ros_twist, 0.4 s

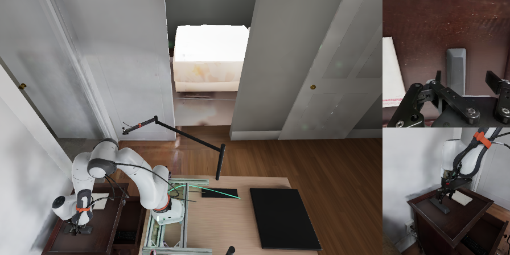R 510 111 322, 1 2 -100, 4 100 2, 78. Camera -218 537 1647, 2 -72 -69, -100 -3 0

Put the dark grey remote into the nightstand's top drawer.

twist: {linear: {x: 0.021, y: 0.001, z: -0.033}, angular: {x: 0.00, y: 0.00, z: 0.00}}
gripper: {position: 0.078}
